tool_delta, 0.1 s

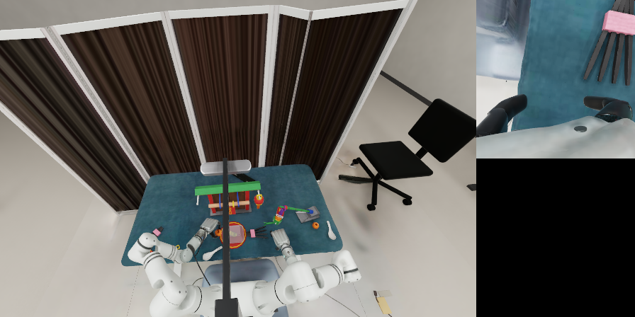R 180 1178 406, -22 98 3, -24 -8 97, 64, tips 0 90 125, -9 142 139, -14 82 80, -29 82 69, -48 84 66. L -168 1165 461, 50 85 -19, 25 7 97, 39, tips -4 93 116, 13 126 139, 14 82 76, 29 81 63, 47 85 58. Camera 1255, -3 73 69, 100 4 0

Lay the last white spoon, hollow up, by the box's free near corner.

R473486492497504509506t500501499i500499500 L479509507502502510461t500500500m500500500
